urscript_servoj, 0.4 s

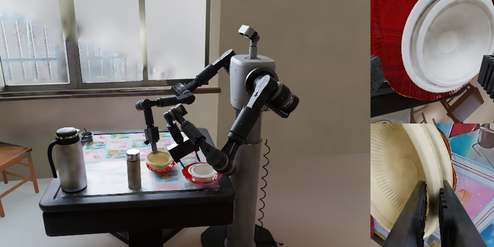R joints -36 102 57 -41 42 89 11, 559 38 73, -14 37 -92, 31 -87 -39, 10. L joints -126 -70 146 -107 -68 115 7, 376 277 109, -42 -6 -91, -89 -17 42, 80. Camera 567 1775 878, -10 -93 -34, -99 11 0
servoj([-0.6365, 1.7744, 1.0035, -0.7183, 0.7390, 1.5510, 0.1863]) # right
rq_move(224) # right
servoj([-2.1942, -1.2259, 2.5466, -1.8644, -1.1891, 2.0036, 0.1235]) # left
rq_move(0) # left

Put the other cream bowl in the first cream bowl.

rq_move(168) # right
